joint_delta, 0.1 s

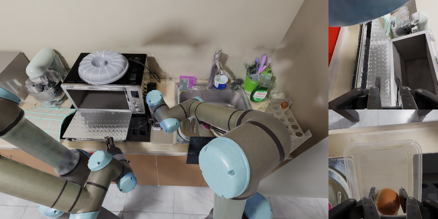R joints 122 -73 110 -131 -98 36, 424 -13 238, 13 -8 -99, 8 99 -7, 42. L joints -11 -106 143 -67 -50 -55, 288 263 308, 76 53 -37, 43 0 90, 24. Camera -126 -48 1101, 62 2 -78, 3 -100 0

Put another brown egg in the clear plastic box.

R500521511468500500499 L500500500500500500501
